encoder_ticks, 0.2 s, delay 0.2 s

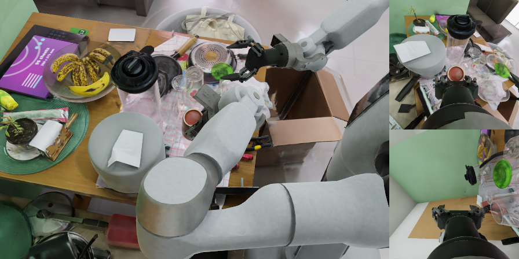R joints -7 21 -76 116 157 -2 -44, 446 -74 336, 62 76 19, -2 26 -97, 98. L joints 146 51 -86 -120 -145 -9 -54, 468 54 176, 52 -16 -84, -7 -99 15, 73. Camera 178 520 1040, 27 -44 -85, -86 -52 0
1969,2287,1187,3366,3829,2031,1550,98,3712,2630,1068,681,404,1948,1438,73

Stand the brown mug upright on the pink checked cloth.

1969,2287,1187,3366,3829,2031,1550,98,3681,2434,1063,592,480,1992,1589,40
